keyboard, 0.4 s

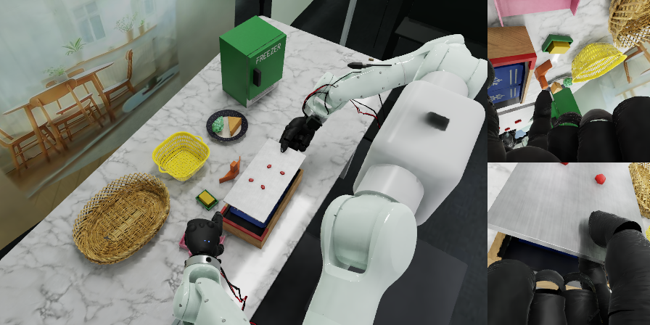R 107 950 702, -81 -2 -59, 1 -100 1, 3, tips 14 -135 192, 6 -149 183, -10 -130 105, 7 -131 92, 23 -123 99. L -87 948 425, 8 93 36, -24 -34 91, 57, tips -43 109 208, -43 183 193, -21 130 100, -12 126 86, 11 123 92. Camera 1079, 0 82 57, 100 0 0

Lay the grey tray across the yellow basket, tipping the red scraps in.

R> a14 r1 w35 i1 e6 l1 x3 L> z2
